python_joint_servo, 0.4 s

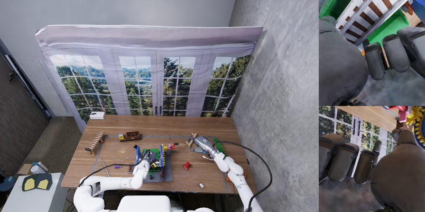R joints -69 -65 3 -98 -16 34 -2, 527 -257 234, 33 48 -81, -92 -4 -39, 27, tips -72 -143 226, -70 -179 228, -35 -148 128, -15 -150 123, 1 -156 117. L joints 12 40 89 -128 66 68 -50, 456 12 90, 0 9 -100, 100 5 0, 61, tips -64 136 222, -66 211 222, -27 155 120, -5 155 118, 13 161 109. Camera -129 -55 1312, 70 1 -71, 1 -100 -1
right.servo_j([-1.207, -1.135, 0.052, -1.706, -0.274, 0.588, -0.043])
right.gripper.move(0.027)
right.move_thumb(-0.072, -0.143, 0.226)
right.move_index(-0.070, -0.179, 0.228)
right.move_middle(-0.035, -0.148, 0.128)
right.move_ring(-0.015, -0.150, 0.123)
right.move_little(0.001, -0.156, 0.117)
left.servo_j([0.203, 0.694, 1.550, -2.240, 1.147, 1.191, -0.881])
left.gripper.move(0.061)
left.move_thumb(-0.064, 0.136, 0.222)
left.move_index(-0.066, 0.211, 0.222)
left.move_middle(-0.027, 0.155, 0.120)
left.move_ring(-0.005, 0.155, 0.118)
left.move_little(0.013, 0.161, 0.109)

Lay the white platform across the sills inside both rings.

right.gripper.move(0.029)
right.move_thumb(-0.072, -0.144, 0.226)
left.servo_j([0.205, 0.695, 1.552, -2.242, 1.161, 1.194, -0.879])
left.gripper.move(0.077)
left.move_thumb(-0.067, 0.129, 0.222)
left.move_index(-0.067, 0.215, 0.221)
